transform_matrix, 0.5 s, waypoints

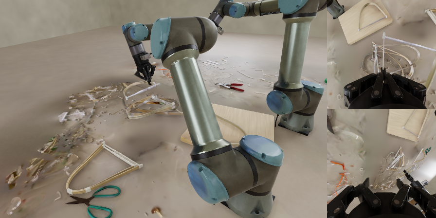R 637 -282 313, 29 50 -82, -35 85 39, 87. L 686 83 166, -30 -13 -95, 22 95 -20, 1. Camera -107 822 594, 60 -64 -48, -73 -68 0
right matrix: -0.890 -0.349 0.295 0.637 -0.169 0.852 0.496 -0.282 -0.424 0.391 -0.817 0.313; gripper: 0.087
left matrix: -0.930 0.216 -0.297 0.686 0.265 0.955 -0.134 0.083 0.255 -0.204 -0.945 0.166; gripper: 0.001

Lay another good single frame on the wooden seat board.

right matrix: -0.891 -0.347 0.294 0.637 -0.168 0.852 0.496 -0.282 -0.422 0.392 -0.817 0.313
left matrix: -0.936 -0.324 -0.136 0.503 -0.309 0.943 -0.123 0.037 0.168 -0.073 -0.983 0.140; gripper: 0.000
